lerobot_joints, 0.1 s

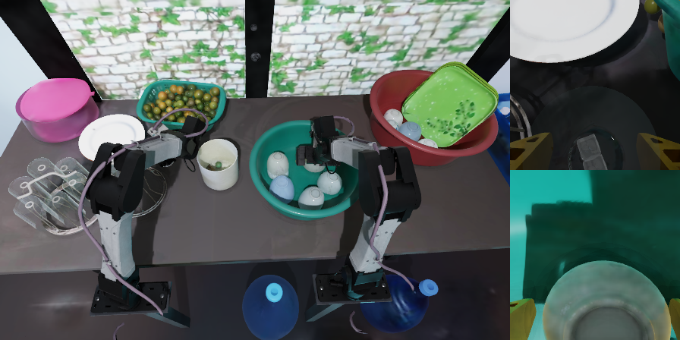R joints 7 107 65 -20 4 8, 428 -269 37, 47 -1 -88, -3 -100 -1, 90. L joints -21 122 83 -32 -52 -65, 466 270 73, 49 67 -56, 81 -59 -1, 55. Camera -147 -27 854, 55 -3 -84, -4 -100 0
{"right_j1.pos": 6.8, "right_j2.pos": 106.9, "right_j3.pos": 64.6, "right_j4.pos": -20.2, "right_j5.pos": 4.1, "right_j6.pos": 7.7, "right_grip.pos": 95, "left_j1.pos": -21.2, "left_j2.pos": 121.6, "left_j3.pos": 83.2, "left_j4.pos": -31.7, "left_j5.pos": -52.4, "left_j6.pos": -64.9, "left_grip.pos": 58}

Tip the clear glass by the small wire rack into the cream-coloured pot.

{"right_j1.pos": 6.6, "right_j2.pos": 106.1, "right_j3.pos": 65.0, "right_j4.pos": -20.3, "right_j5.pos": 4.3, "right_j6.pos": 7.5, "right_grip.pos": 96, "left_j1.pos": -21.3, "left_j2.pos": 121.2, "left_j3.pos": 83.5, "left_j4.pos": -31.9, "left_j5.pos": -52.5, "left_j6.pos": -64.9, "left_grip.pos": 15}
